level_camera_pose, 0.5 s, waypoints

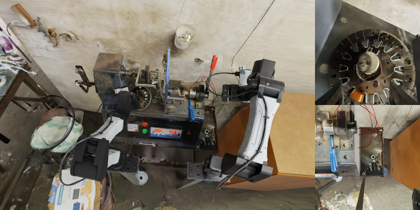R 343 632 396, 4 89 45, 100 0 -8, 98. L -118 839 494, 16 61 78, 92 -38 11, 49. Camera 1266, 2 88 48, 100 -2 0
R586658349504589545600500492098 L470710373516561578592462511049

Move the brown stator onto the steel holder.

L471709379516558580592461510047
